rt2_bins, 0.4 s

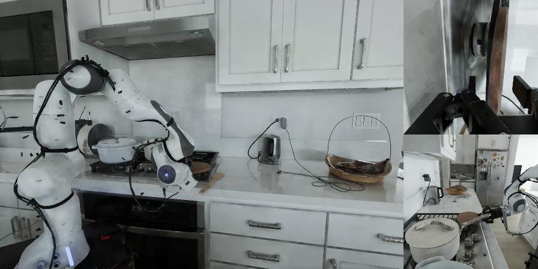R 562 70 54, 66 70 -29, 20 20 96, 47. Camera 79 -820 398, 52 84 -14, 85 -53 -1

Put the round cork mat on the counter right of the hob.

0 128 128 134 135 122 127 217
